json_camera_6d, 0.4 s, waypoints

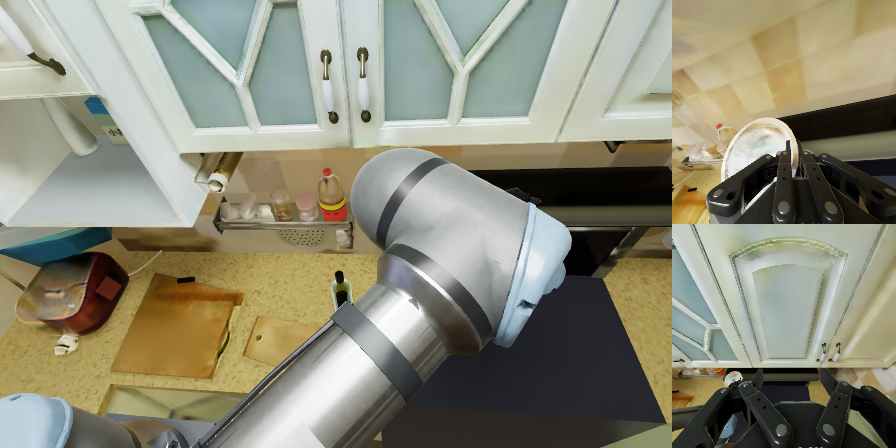R 567 -221 235, 13 -29 95, 99 -1 -14, 87. L 319 -47 877, -9 -42 90, 98 12 15, 12. Camera 1292, -11 -64 -76
{"right": {"position": [0.567, -0.221, 0.235], "rotation": [-0.045, -0.958, -0.284, 0.991, -0.006, -0.137], "gripper": 0.087}, "left": {"position": [0.319, -0.047, 0.877], "rotation": [0.167, -0.901, -0.399, 0.982, 0.117, 0.147], "gripper": 0.012}}

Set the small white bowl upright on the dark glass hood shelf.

{"right": {"position": [0.567, -0.221, 0.235], "rotation": [-0.045, -0.958, -0.285, 0.991, -0.006, -0.137], "gripper": 0.088}, "left": {"position": [0.392, -0.115, 0.984], "rotation": [0.326, -0.907, -0.268, 0.934, 0.353, -0.057], "gripper": 0.000}}
